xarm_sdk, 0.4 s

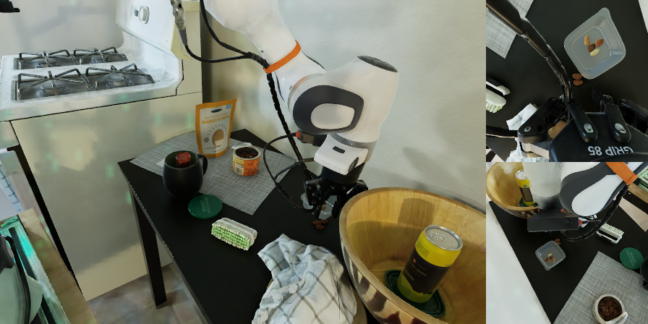R 596 -234 57, 2 7 -100, 76 -65 -3, 41. Camera 95 -437 502, 61 58 -54, 71 -70 5
arm.set_servo_cartesian([595.6, -233.9, 57.0, -178.2, -3.6, 49.1])
arm.set_gripper_position(400)

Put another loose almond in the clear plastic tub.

arm.set_servo_cartesian([590.8, -233.6, 47.1, -180.0, -3.8, 48.0])
arm.set_gripper_position(399)
